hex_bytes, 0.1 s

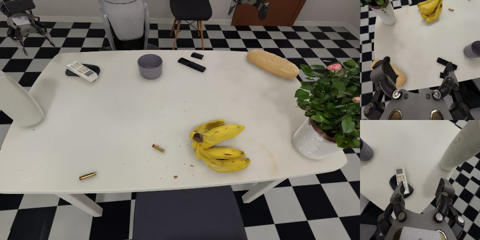R -462 392 578, 52 64 -57, -73 -1 -68, 85. L 274 311 737, -9 59 -80, -99 -1 10, 121. Camera 541, 5 80 60, 100 -6 0

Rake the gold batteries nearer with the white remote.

75071487A8877DE7886EF800800800800800800000
